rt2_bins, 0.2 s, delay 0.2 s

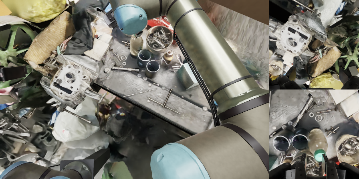R 626 -27 247, 12 -23 -97, 90 45 0, 35. L 372 336 426, 49 0 -87, -2 100 -1, 87. Camera 194 15 815, 28 -4 -96, -4 -100 3

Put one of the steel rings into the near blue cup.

0 129 133 90 120 121 161 153 128 128 128 128 128 128 0
